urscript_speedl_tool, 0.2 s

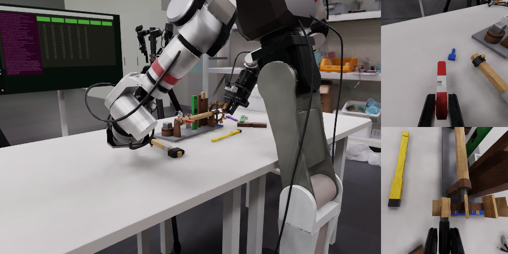R 169 246 1304, -51 81 -28, -74 -24 63, 15. L -196 263 893, -22 53 82, 96 0 26, 15. Camera 316, 0 24 97, 100 0 0

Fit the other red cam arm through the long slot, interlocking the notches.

speedl(in_tool([0.000, 0.000, 0.000, 0.00, 0.00, 0.00]), a=5) # right
rq_move(228) # right
speedl(in_tool([0.003, 0.001, -0.006, 0.00, 0.00, 0.00]), a=5) # left
rq_move(242) # left
